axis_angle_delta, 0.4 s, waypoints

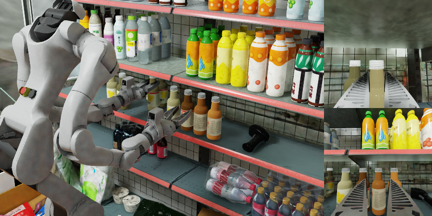R 405 -256 158, 98 0 18, 0 -100 0, 60. L 644 111 157, 98 -9 18, -10 -100 0, 41. Camera -917 -1224 822, 72 59 -37, 64 -77 0

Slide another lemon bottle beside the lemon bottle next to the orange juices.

right position: 0.0 0.0 0.0; gripper: 6.1
left position: 0.0 -0.2 1.1; rotation: -0.07 0.99 0.14 0.5; gripper: 3.7
